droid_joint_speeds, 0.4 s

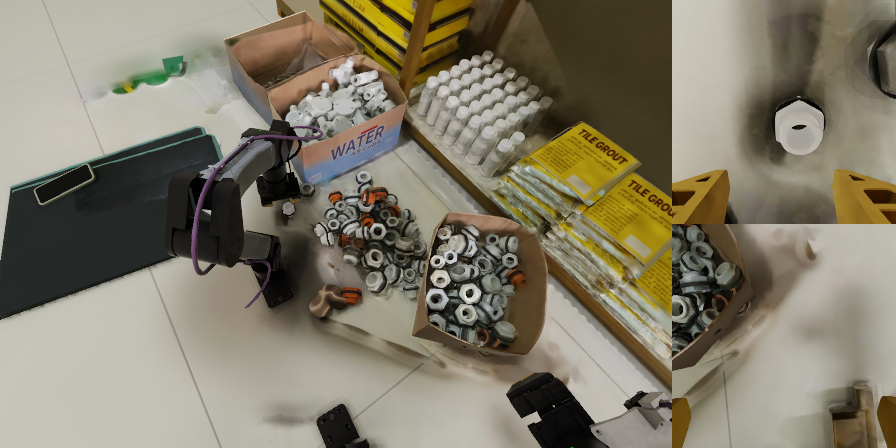R joints -12 77 98 -84 -6 -12, 271 -273 316, 47 0 -88, 1 -100 1, 93. L joints 51 68 41 -59 -3 -25, 111 376 75, 1 8 -100, 97 -25 -1, 47. Camera 33 -87 784, 22 41 -89, 89 -46 1

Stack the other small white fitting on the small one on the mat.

[0.00, 0.00, 0.00, 0.00, 0.00, 0.00, 0.00, -0.01, 0.04, -0.10, 0.14, 0.00, -0.01, 0.49]
